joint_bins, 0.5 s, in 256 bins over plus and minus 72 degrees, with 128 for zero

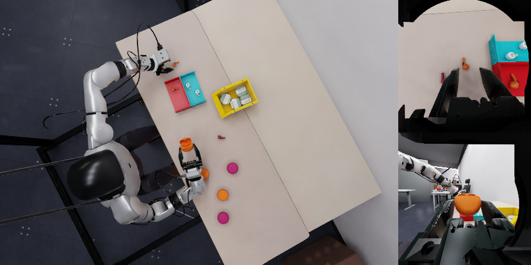R joints -18 -22 7 5 41 -7 70, 257 -25 153, 16 95 25, 99 -17 2, 49. L joints -70 87 -102 21 -104 8 -13, 328 345 41, 70 -4 -71, -5 -100 0, 40. Camera 290 -60 1077, 3 8 -100, 92 -40 0

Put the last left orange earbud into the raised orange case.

128 128 128 128 128 128 128 18 130 124 128 133 128 127 126 93
